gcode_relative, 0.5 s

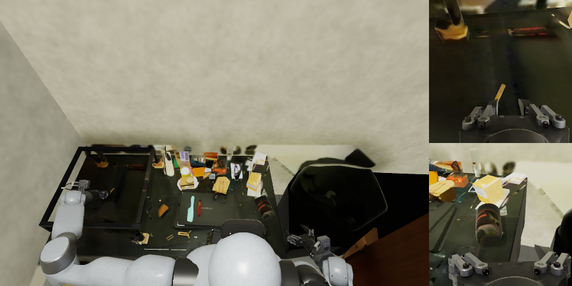R 291 -328 163, 77 22 -60, 25 -97 -3, 90. L 514 691 81, 58 -5 -81, -8 -100 0, 35. Camera -99 58 1276, 64 0 -77, 1 -100 0

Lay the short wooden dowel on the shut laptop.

T2 G91 G1 X-0.6 Y10.4 Z-14.9 A0.5 B0.6 C-0.7 S35.9
